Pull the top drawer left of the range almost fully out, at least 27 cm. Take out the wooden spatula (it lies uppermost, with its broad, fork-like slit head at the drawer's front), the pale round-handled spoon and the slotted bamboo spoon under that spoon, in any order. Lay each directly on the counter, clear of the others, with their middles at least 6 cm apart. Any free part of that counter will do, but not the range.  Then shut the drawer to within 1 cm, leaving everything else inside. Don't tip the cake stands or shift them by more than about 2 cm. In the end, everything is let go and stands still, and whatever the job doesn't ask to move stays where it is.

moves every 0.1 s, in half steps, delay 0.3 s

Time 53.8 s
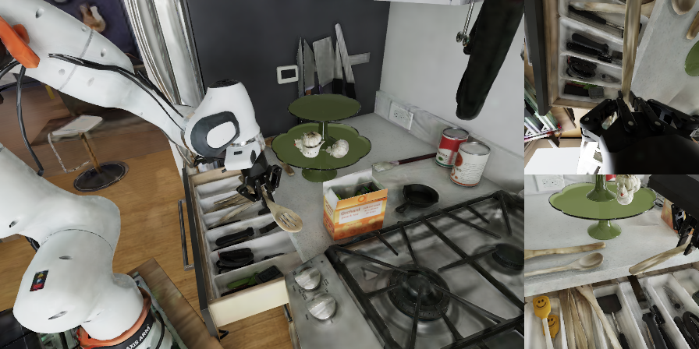C534 R492636405518598500585484550021e400512343

R552526510500520498490
R541522514502514500490
R533524521504508502490
R527526525
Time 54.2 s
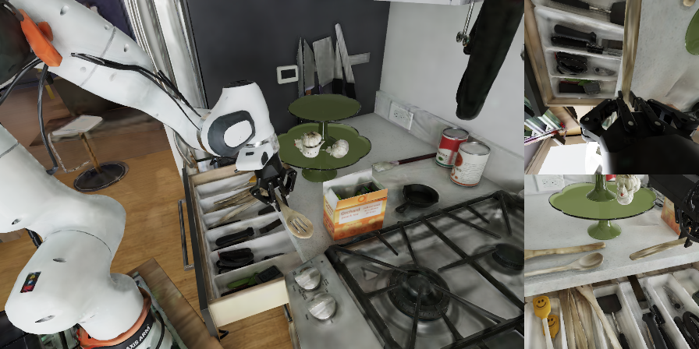C534 R501638402520598495591484539021e407512346

R523526525
R521526525
R519522525
R519520525
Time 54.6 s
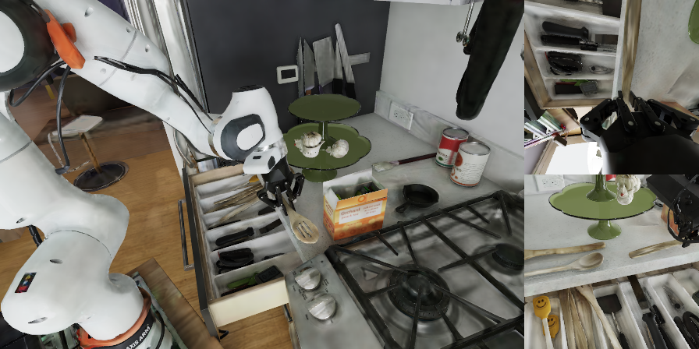C534 R505641401519598493592484535021e413512347

R517520523
R517518523
R515514523506498500490
R511508524506498500490
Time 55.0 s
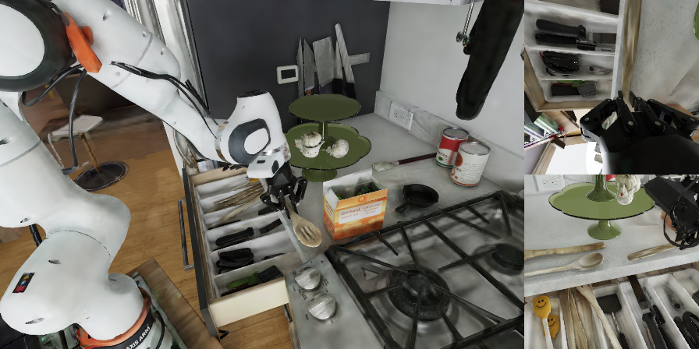C534 R507644401519598493593484535021e419512347

R509504524
R509500522
R509500522
R509500522
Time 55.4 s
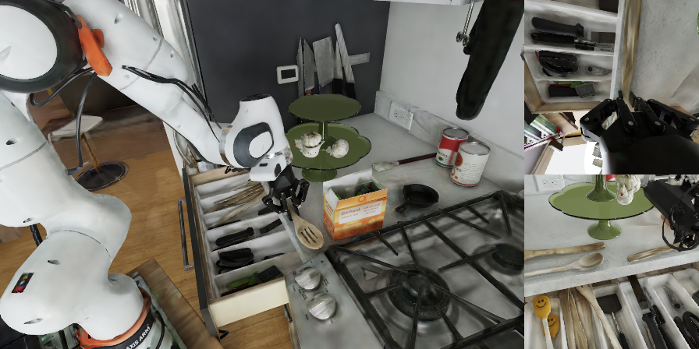C534 R508646401519598493592484535021e422512347

R507500518
R505502512
R502502506
hold
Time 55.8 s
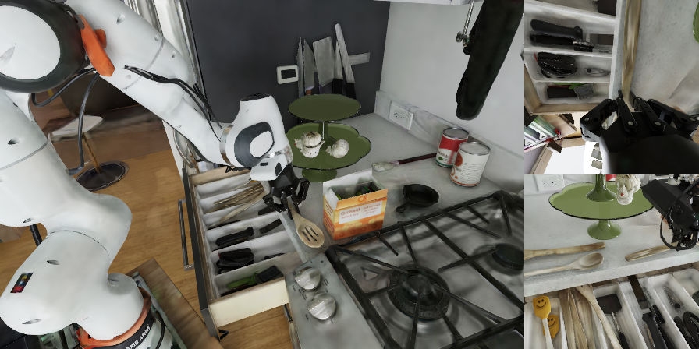C534 R508646403519598495592484535021e422513347

hold
hold
hold
hold
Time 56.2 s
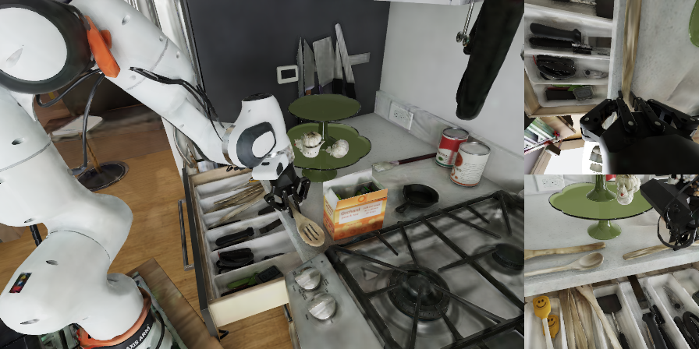C534 R509646404519598496592484535021e424513347

R500494498500500500529
R500490498500500500529
R496460496500500500529
R490432496500500500519
R464424504498490502510
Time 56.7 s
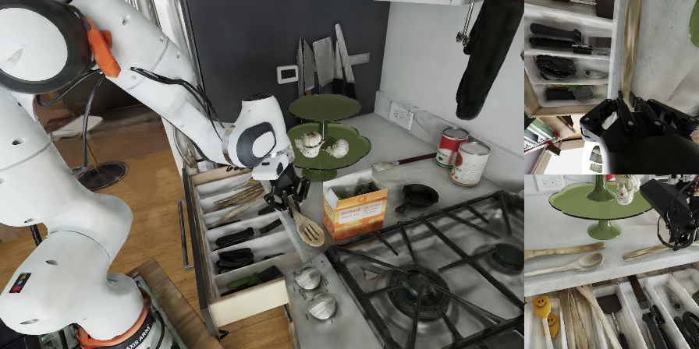C534 R509646404519598496592484535026e423513347

R438426511494480502500
R415446518494470504500
R401466521494464506500
R397484517496462506500
